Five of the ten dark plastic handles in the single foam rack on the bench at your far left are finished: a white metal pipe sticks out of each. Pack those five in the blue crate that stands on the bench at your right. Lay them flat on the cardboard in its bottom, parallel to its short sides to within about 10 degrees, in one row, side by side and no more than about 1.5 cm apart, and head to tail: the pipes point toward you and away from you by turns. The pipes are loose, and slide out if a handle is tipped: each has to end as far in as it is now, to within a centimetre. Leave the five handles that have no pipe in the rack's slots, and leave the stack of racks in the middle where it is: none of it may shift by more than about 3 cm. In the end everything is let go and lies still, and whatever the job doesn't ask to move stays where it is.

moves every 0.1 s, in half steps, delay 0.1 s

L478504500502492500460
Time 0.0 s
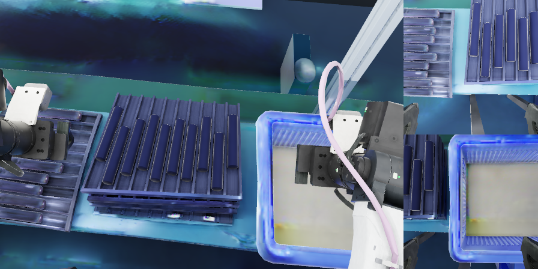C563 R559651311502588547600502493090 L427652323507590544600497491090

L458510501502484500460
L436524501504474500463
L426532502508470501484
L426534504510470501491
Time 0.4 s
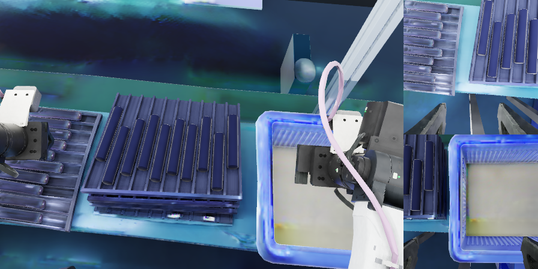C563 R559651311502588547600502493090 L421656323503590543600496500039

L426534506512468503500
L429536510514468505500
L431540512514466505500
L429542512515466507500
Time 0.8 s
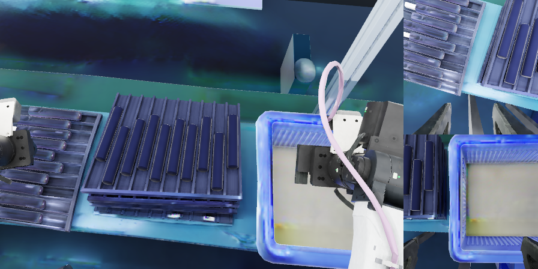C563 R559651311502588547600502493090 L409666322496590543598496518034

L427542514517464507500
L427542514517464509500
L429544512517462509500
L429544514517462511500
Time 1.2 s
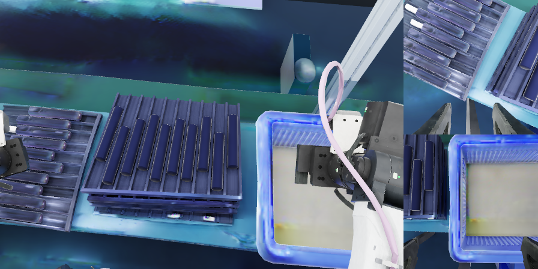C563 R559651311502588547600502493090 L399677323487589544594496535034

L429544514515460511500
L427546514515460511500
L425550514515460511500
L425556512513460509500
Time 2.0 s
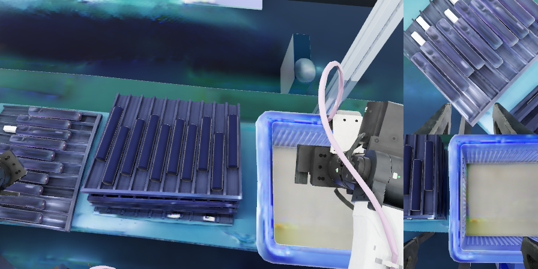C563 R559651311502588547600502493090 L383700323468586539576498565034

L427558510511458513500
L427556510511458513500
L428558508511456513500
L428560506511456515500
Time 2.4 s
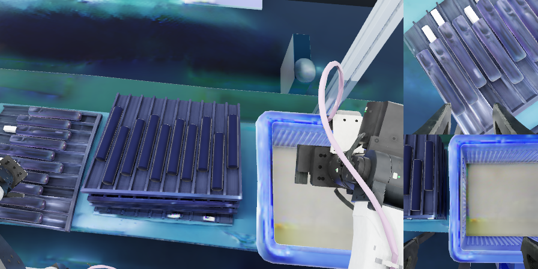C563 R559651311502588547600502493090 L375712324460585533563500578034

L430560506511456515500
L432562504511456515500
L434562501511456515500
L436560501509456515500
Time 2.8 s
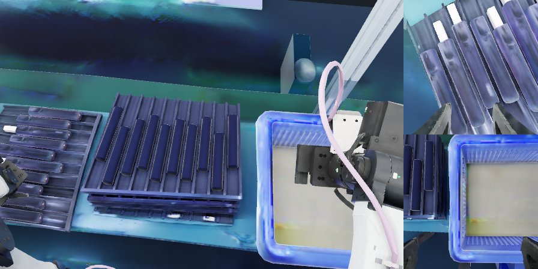C563 R559651311502588547600502493090 L367725325451584526548500588034

L442560501509458515500
L446550502509460515500
L447536508511464517500
L451524510509468517500
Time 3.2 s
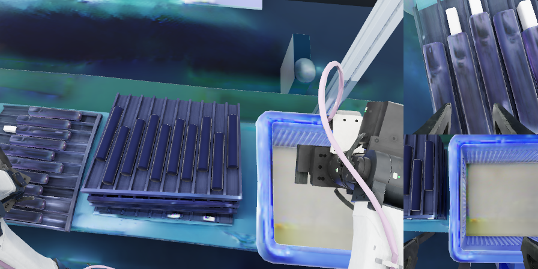C563 R559651311502588547600502493090 L363737323446582517532502595034

L459518509509474515500
L466514507507478511500
L476514504505482510500
L480512504503484508500
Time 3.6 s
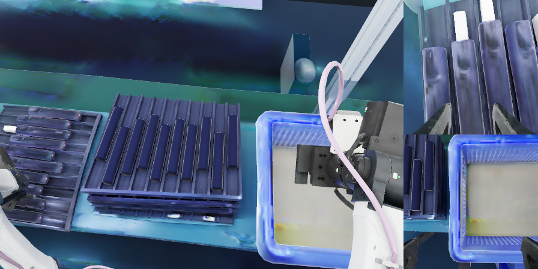C563 R559651311502588547600502493090 L359741324442580514523500597034

L482512501501486508500
L484514499501486508500
L486514499501486508500
L488514501500488506500
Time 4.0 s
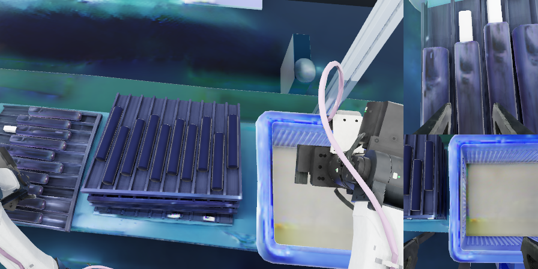C563 R559651311502588547600502493090 L358744324440579511518500598034

L488506503500490506500
L486500503500492506500
L488498501500494506500
L490498499499496506500
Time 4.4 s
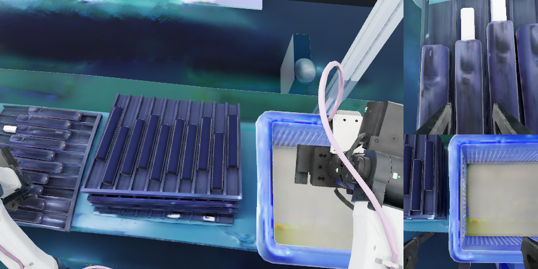C563 R559651311502588547600502493090 L357745324439579510516499599034

L490500499499496506500
L492500499498496504500
L494500499
L494500500
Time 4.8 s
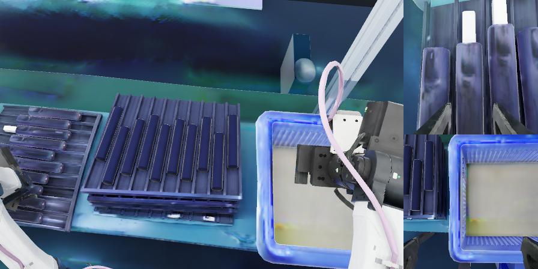C563 R559651311502588547600502493090 L357745324438578510515500599034

hold
hold
hold
hold
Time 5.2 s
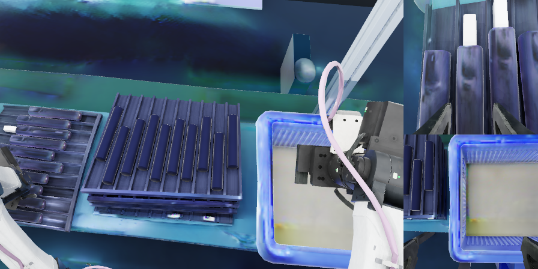C563 R559651311502588547600502493090 L356745324437577509514500599034

hold
L502504498
L504506496
L504514496
L504522496
L503526494
L504526496
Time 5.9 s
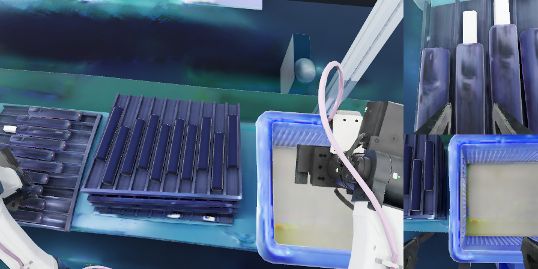C563 R559651311502588547600502493090 L356748324438578508514500599034

L502520498
L500518500
L498514502
L500514502
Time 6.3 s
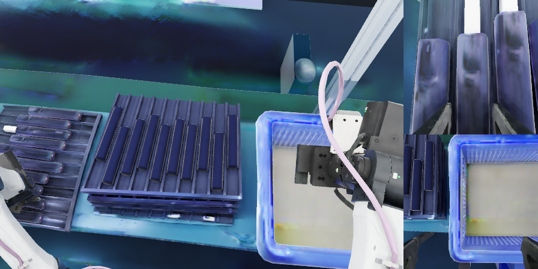C563 R559651311502588547600502493090 L357751323438578508514501599034

L498512504
L498512502
L498508502
L498506502
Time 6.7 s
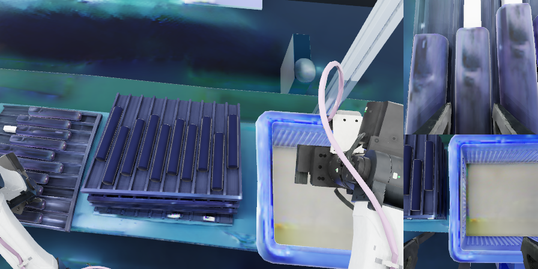C563 R559651311502588547600502493090 L357753323438578508514501599034

L500504502
hold
L500502502500502500466
L500502502500502500466
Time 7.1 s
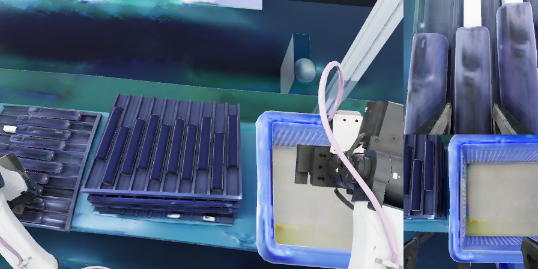C563 R559651311502588547600502493090 L357753323437577509514500599030

L500502500500502500471
L500500500500502500471
L500496502500502500471
L502490502
L502478502
L502468500
L500448500
L500430500
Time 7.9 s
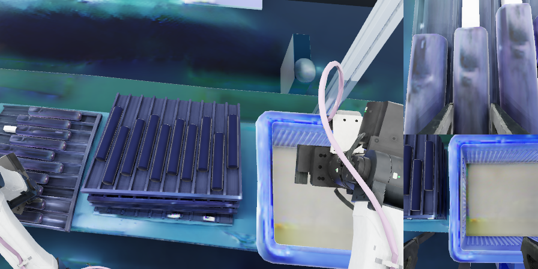C563 R559651311502588547600502493090 L357752323437578508514501599030

L500424502
L502428500
L505444494
L509458489
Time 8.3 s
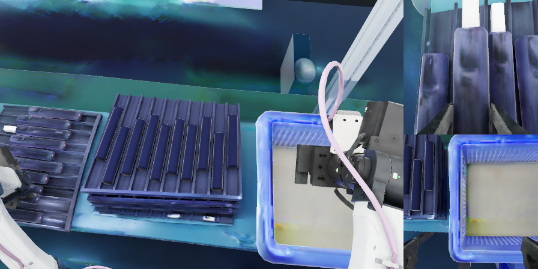C563 R559651311502588547600502493090 L355743325436576510514499599030

L509470489
L507478491
L505480494
L506480496
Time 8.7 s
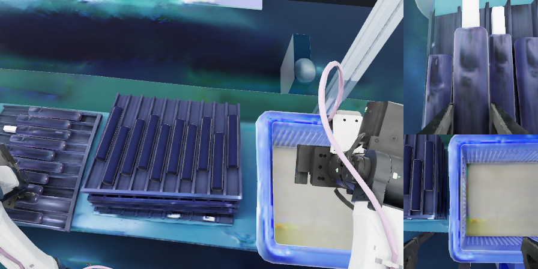C563 R559651311502588547600502493090 L356741324437578508514500599030

L504480498
L502478500
L500480500
L500488502
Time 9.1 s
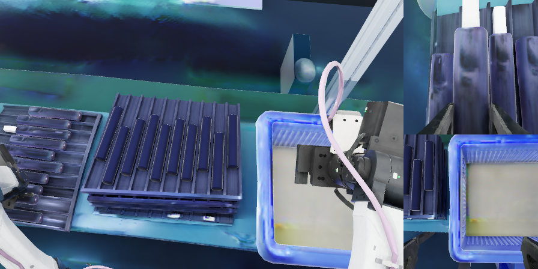C563 R559651311502588547600502493090 L356740324437577509514501599030

hold
L504504498
L504504498
hold
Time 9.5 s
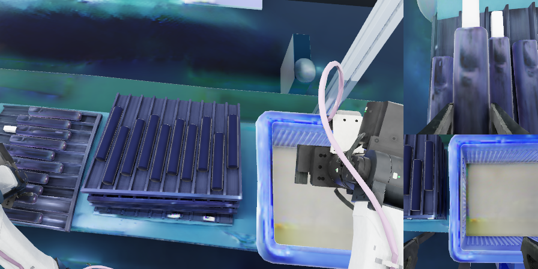C563 R559651311502588547600502493090 L357739323437577509515501599030

hold
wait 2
R487500509 L500476502504506500490
R473502516 L502452504506514500490
R458502528498500502500 L515428509510522499490
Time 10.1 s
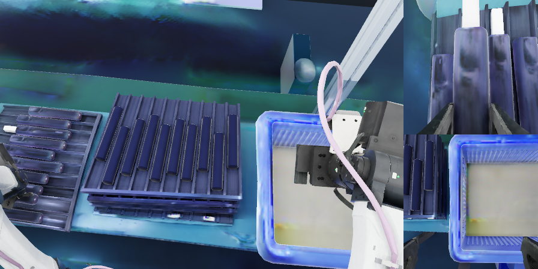C563 R557651312501589546600501494090 L358737323438578511517500598030

R457504534499504506500 L523414512512526499490
R457502538499506506500 L533416511512530497490
R472494530502508506500 L529448506506524496490
R469492533501508508472 L543462509505524494490
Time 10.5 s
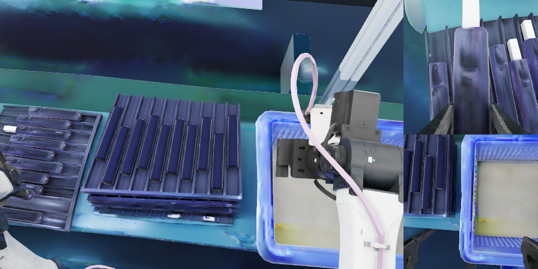C563 R549654316497590543600504497090 L361722325440575525530492595030

R465494533499508512472 L559468511505526492490
R453498538497506514485 L573460512505530492490
R464500527497506512500 L557462515507526493490
R462500525497506514500 L558464519508526495490
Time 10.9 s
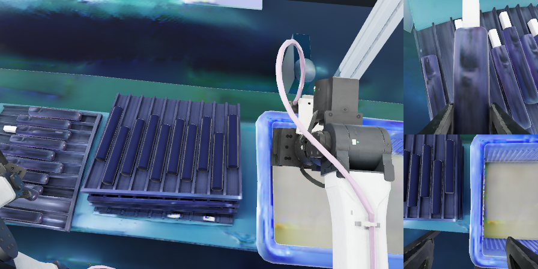C563 R543655321495591540599508495063 L370715327445576536542488590030

R456500528497504516500 L568472516507526491490
R446502533496502518500 L581472513507528491490
R456502528495502516500 L565474515507524493490
R456502528495504516500 L564474517507524493490
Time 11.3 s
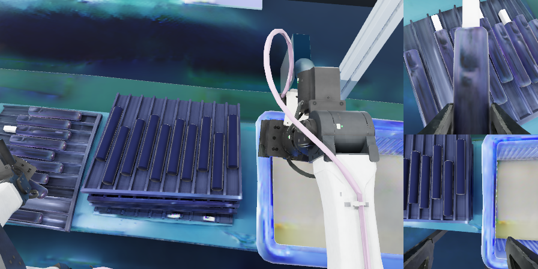C563 R537656325489592537599514494063 L381709329453575546553482583030

R454502528496504518500 L570478516505524492490
R444504531496502520500 L582476515507528491490
R456504526495502516500 L567480515507522491490
R454504528496502518500 L565482515507522491490
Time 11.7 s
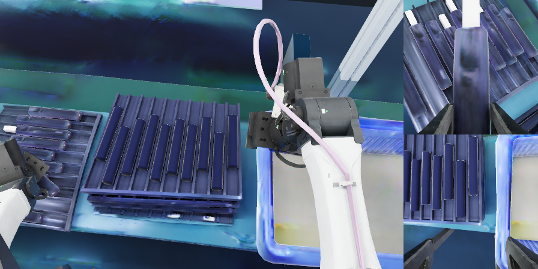C563 R531658329483593533597521492063 L392705331462574555563478575030

R452502532497500518500 L572484516505524490490
R445506535496500520500 L584482517507526489490
R452504528497500516500 L569484514507520489490
R452504528497500518500 L567486515507520489490
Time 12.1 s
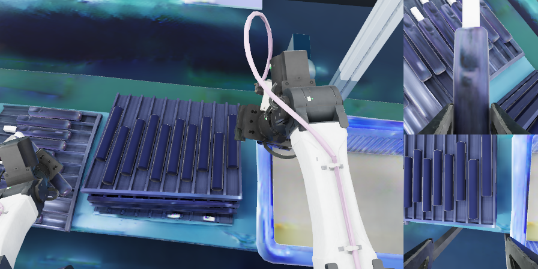C563 R525661333476592530596527491063 L404702333472574561572474564030

R450504530497500518500 L571486514507520487490
R445506537496498520500 L584484517507524487490
R452506530497498516500 L570484516507520487490
R452508530496498518500 L568486516507520487490
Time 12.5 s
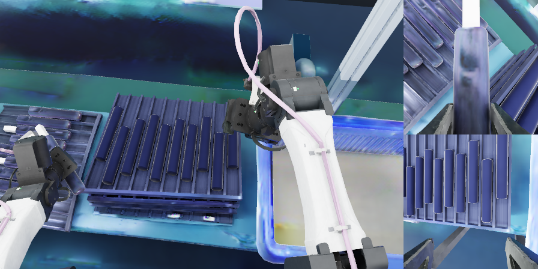C563 R519663337470592527594533491063 L416700334483573566578469554030

R450508528496500518500 L572484518507520487490
R443510535496498520500 L586480523509524485490
R452508528497498518500 L570480520509520487490
R452510528497498518500 L568476522509518487490
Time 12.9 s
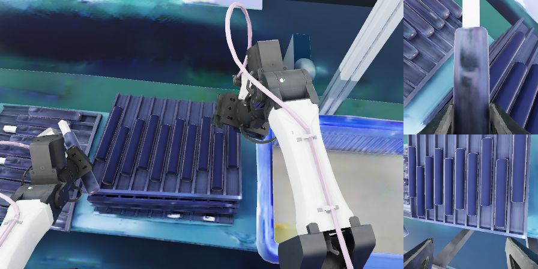C563 R512666341463590523591539491063 L428699335495574568583465543030

R450508530498498520500 L572474526511520487490
R443514535496496520500 L587470531511524485490
R450510528496496518500 L569470532511518487490
R452512526496496518500 L569468538513518485490
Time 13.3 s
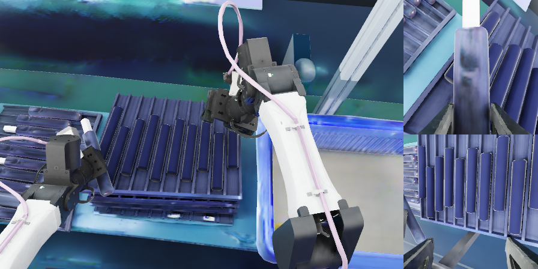C563 R507669344458588521589545491063 L437699335505573568586462535030

R452512526496498520500 L578470540513520483490
R444516531496496522500 L592470543513524483490
R452514526497496518500 L578468542513520485490
R452518526497496516500 L578468544513520483490
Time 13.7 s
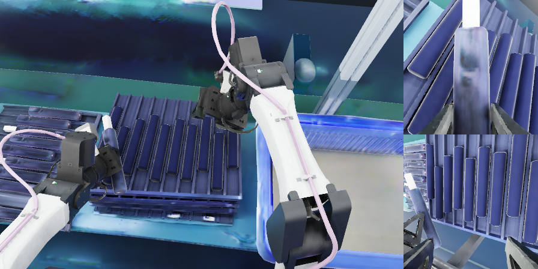C563 R501673348451585517585551490063 L450698337518573566588457523030

R452518526499498514500 L582468543512522481490
R448522530499498514500 L596472544512526481490
R456518526499498512500 L582470539513522483490
R462524523501498510500 L582472539512522481490
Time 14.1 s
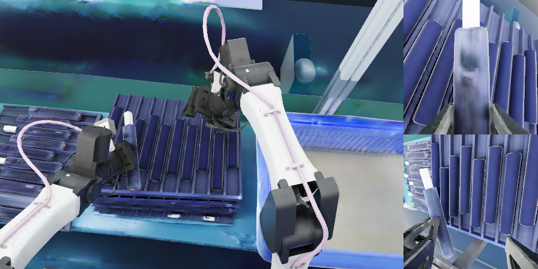C563 R496677351447584515583554490063 L459698339528571564587453514030

R468524521503498508500 L578472540512520481490
R469528519502498506500 L580476542512520481490
R471536514 L577476538511520483490
R475538510 L567474535511516483490
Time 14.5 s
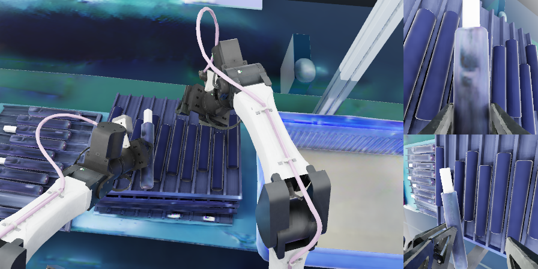C563 R492680354445582517582556492063 L470699341539570561586449504030

R480534506 L557472533511512485490
R486528503 L549474532511510485490
R488526501 L543478531509510487490
R488524501 L539478529509508487490
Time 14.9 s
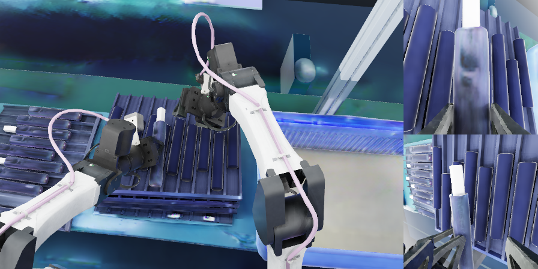C563 R491684355445582516582557491063 L475699342544568559584446500030

R490524499 L538478527509508487490
R490524499 L538478527509508487490
R490524499 L538478527509508487490
R490518499 L532478527509506489490
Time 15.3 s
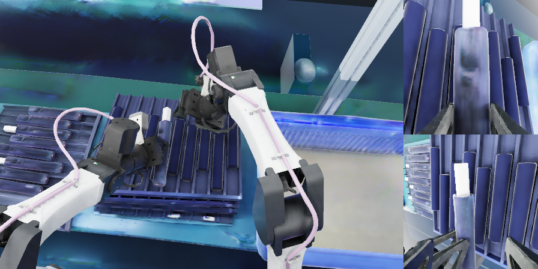C563 R491686355445582517582557491063 L478700343547567557583445497030

R490514499 L526476526509504489490
R490514499 L522476524509504491490
R490514497 L520476524509502491490
R492512497 L520478524507502491490
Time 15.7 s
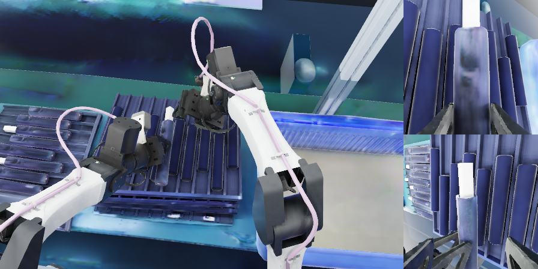C563 R490687355445582517582557492063 L479700343548567557583444496030

R494508497 L520478524507502491490
R498502498 L516480519507502491490
L511486511506502496490
L506494503
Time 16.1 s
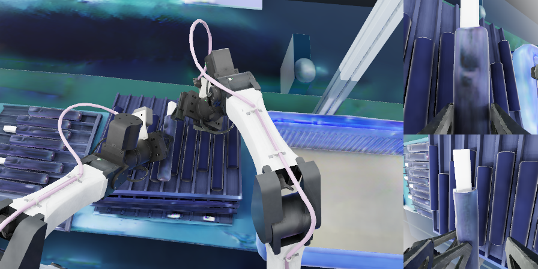C563 R489688355444582515581557491063 L481697346551563559581441493030

hold
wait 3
R490510503
R482522505502498500500
R471534508
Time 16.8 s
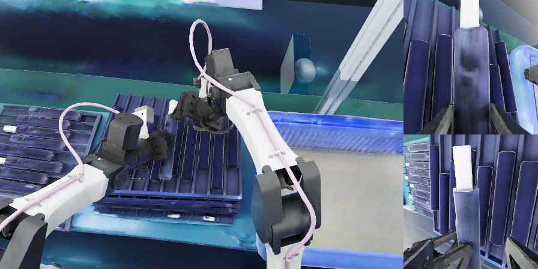C563 R488689355444581515581558491063 L482697346551562559580441493030

R469542509504496500500
R471538512
R481524512
R485516515
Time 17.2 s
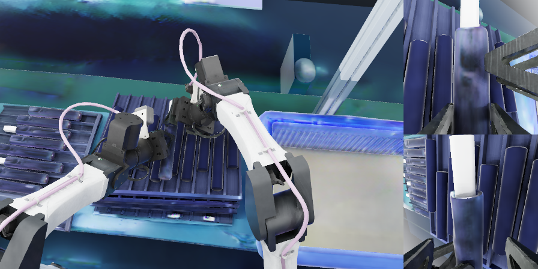C563 R483695355443581514581558493063 L482697346551562559580441493030

R489514513
R489518511
R491522509
R493520507
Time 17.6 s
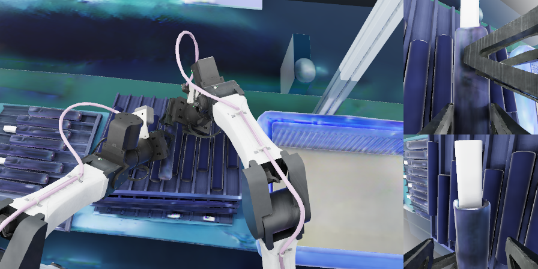C563 R481697356442580515581559494063 L482697346551562559580441493030

R495516508
R495514508
R497512508
R499508506
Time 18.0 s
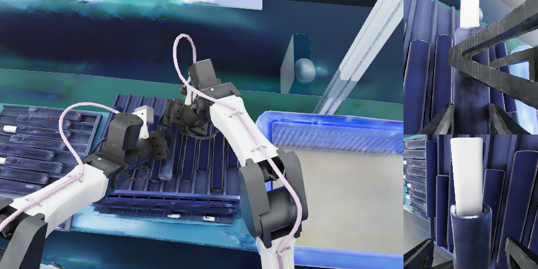C563 R480699356442580514581559494063 L482697346551562559580441493030

R502506506502502496494
R502504506502502496494
R502506506502502496490
R502506506502502496493
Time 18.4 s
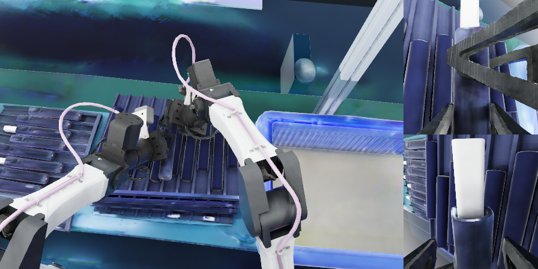C563 R480699357443580515581559494054 L482697346551563559580441493030

R502504504502500496490
R502500504502500498493
R500498502502500500460
R500496502502500500460
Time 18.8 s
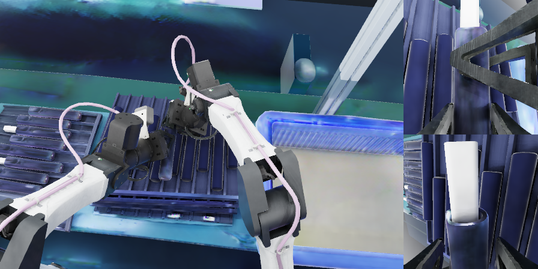C563 R480700357443581515581558493031 L482697346551563559580441493030

R500496502502500500470
R502496502502500500470
R502496502502500500470
R502496502
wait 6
L498500500500500500517
L498498500500500500517
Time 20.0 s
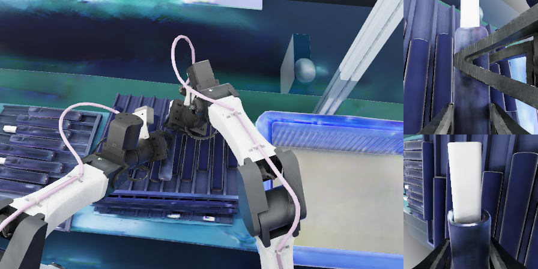C563 R480700357444581515581558493031 L482697346551563559580441493030

L498498500500500500515
R498496498 L498500498
R498496496 L489488485
R498496496 L480476472
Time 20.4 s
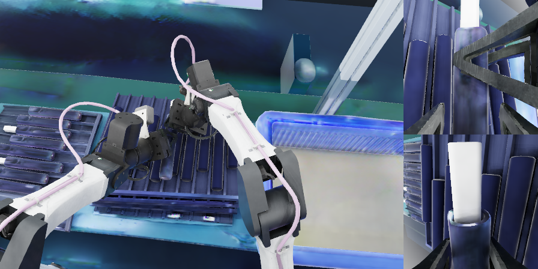C563 R481700357445582516582557494031 L482696346551563559581441492045

R498496496 L453472464
R498496496 L425478462
R496496496 L416500461494500500500
R512496495 L416522461488498503500
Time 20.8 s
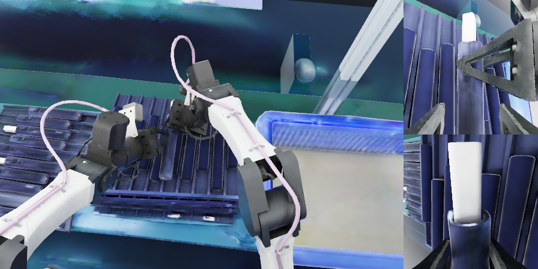C563 R481700357445582516582557494031 L474689345550559563580441492045

R525496492 L420532460488496505500
R533494491 L423534464490494505500
R555486491502500498490 L419534467493488507500
R572478492504500496490 L419532471493482509500
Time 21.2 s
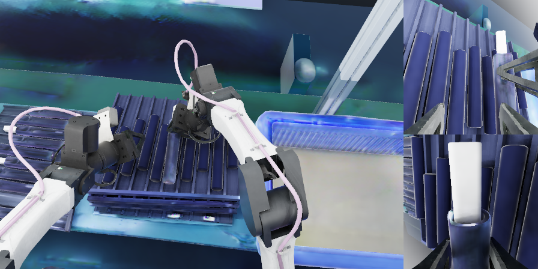C563 R484703355445582514582557492031 L459692342544562565582443499045

R579478485503498494490 L424532474493478511500
R583484481501498490490 L418534477493474513500
R582490477501496486490 L412538477493470513500
R580494475499496484490 L410540477491468513500
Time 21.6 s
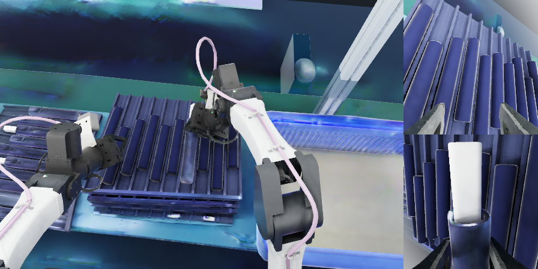C563 R496701355447583515583555492031 L448694341534564569584447508045

R584496475498496480490 L410540479491468513500
R590498474498498478490 L410538481493468515500
R588500473498498478490 L412538481493468515500
R592502470498498476490 L410540483493468515500
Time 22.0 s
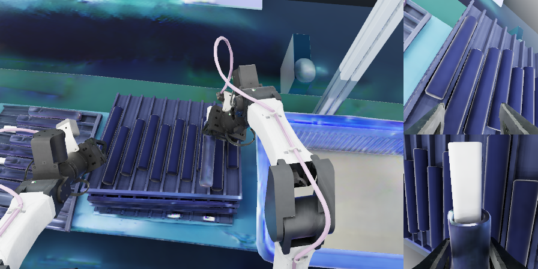C563 R509701352453587515587548492031 L433699340516569571585454526045

R592502472496496476490 L409538487493466515500
R588504473496496476490 L411540487493468513500
R590506473496496476490 L410546485491466513489
R592506470496496476490 L410546483491466513489
